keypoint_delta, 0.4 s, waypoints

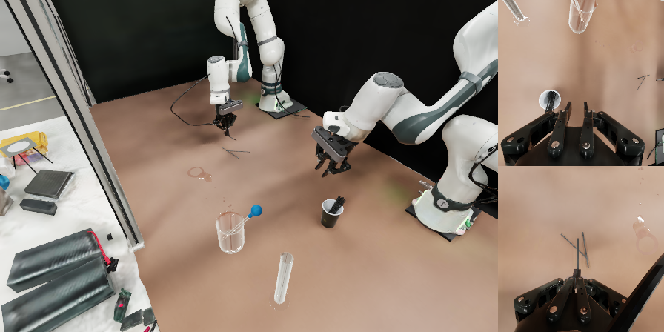R -112 709 1082, 8 99 -14, -80 -2 -60, 3. L 247 579 655, -26 96 14, -52 -26 81, 30. Camera 789, 0 65 76, 100 0 0

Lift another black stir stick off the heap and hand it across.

R529480474507496484514496489 L479491518496490517489496527
